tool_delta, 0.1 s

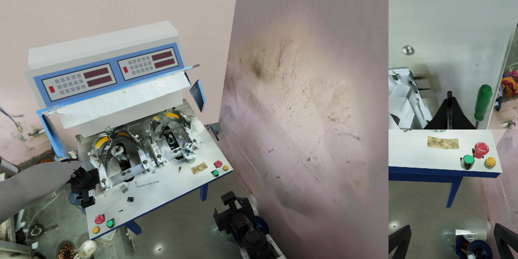R 121 745 230, -23 64 73, 90 -14 41, 89. L -441 804 331, -5 99 15, -92 1 -40, 5. Base. Camera 825, 0 78 63, 100 0 0

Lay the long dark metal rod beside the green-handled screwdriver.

R500500500500500500499 L500505504499500500495 B500500500
